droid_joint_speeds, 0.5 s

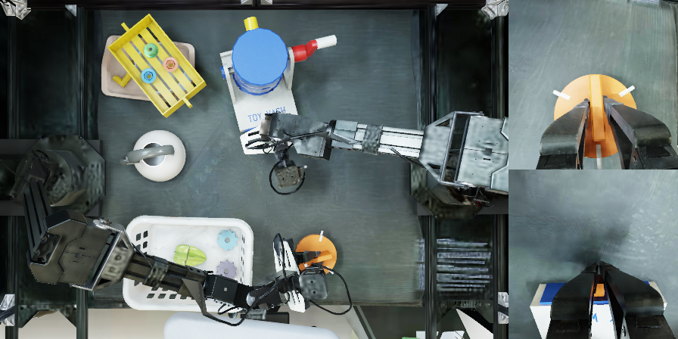R joints -13 26 5 0 58 -116, 96 -36 21, 0 0 -100, -25 97 0, 0. L joints -27 39 -11 63 35 -86, -186 -136 67, 19 -77 -61, -97 -24 0, 12. Camera 8 16 870, 1 -1 -100, 0 -100 1

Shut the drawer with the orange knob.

[0.00, -0.01, 0.01, 0.00, -0.01, 0.00, 1.00, 0.00, 0.00, 0.00, 0.00, 0.00, 0.00, 1.00]
